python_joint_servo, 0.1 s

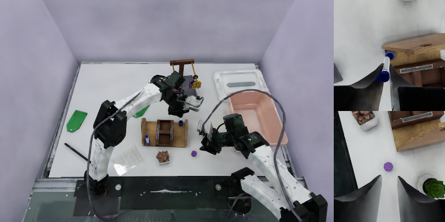R joints 22 47 35 -42 -37 -39, 153 -149 122, 21 74 -64, 96 -27 0, 28. L joints -43 123 107 -52 31 56, 317 -66 103, -10 -59 -80, -97 24 -5, 11. Camera -174 6 948, 52 0 -86, 0 -100 0
right.servo_j([0.391, 0.823, 0.617, -0.737, -0.653, -0.684])
right.gripper.move(0.028)
left.servo_j([-0.753, 2.139, 1.864, -0.911, 0.539, 0.983])
left.gripper.move(0.011)

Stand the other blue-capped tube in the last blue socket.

left.servo_j([-0.753, 2.146, 1.872, -0.918, 0.540, 0.985])
left.gripper.move(0.000)
